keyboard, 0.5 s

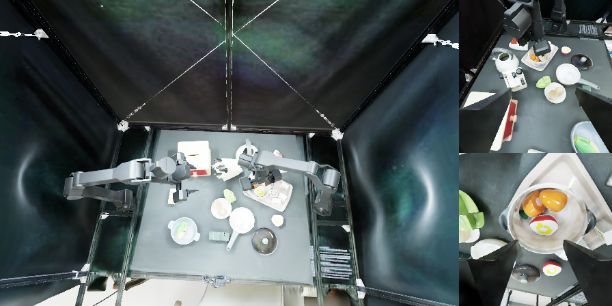R 139 1133 302, 2 97 -23, 95 5 31, 61. L -139 941 281, 73 67 11, 13 2 -99, 86. Camera 1226, 0 92 39, 100 0 0

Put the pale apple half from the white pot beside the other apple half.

R> d6 f20 s3 i2 q1 l4
